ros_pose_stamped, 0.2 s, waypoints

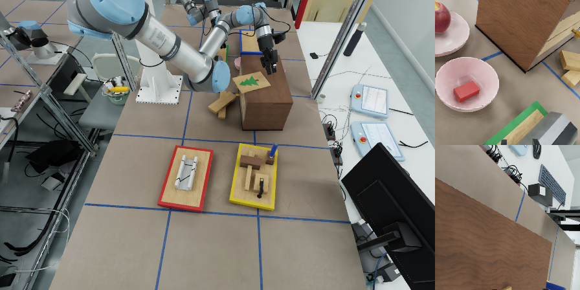R 653 -144 277, 30 -67 -68, 28 -62 73, 50. L 389 288 144, 32 -58 -75, -64 -72 28, 30. Camera 415 -1131 1006, -2 57 -82, 100 5 1
right_pose: {position: {x: 0.6535, y: -0.1436, z: 0.2774}, orientation: {x: 0.897, y: 0.191, z: 0.086, w: 0.390}}
right_gripper: {position: 0.0501}
left_pose: {position: {x: 0.3890, y: 0.2877, z: 0.1442}, orientation: {x: 0.890, y: -0.291, z: 0.258, w: 0.239}}
left_gripper: {position: 0.0299}

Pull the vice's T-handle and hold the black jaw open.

right_pose: {position: {x: 0.6535, y: -0.1437, z: 0.2774}, orientation: {x: 0.897, y: 0.190, z: 0.085, w: 0.391}}
right_gripper: {position: 0.0499}
left_pose: {position: {x: 0.2987, y: 0.2484, z: 0.1304}, orientation: {x: 0.809, y: -0.453, z: 0.306, w: 0.216}}
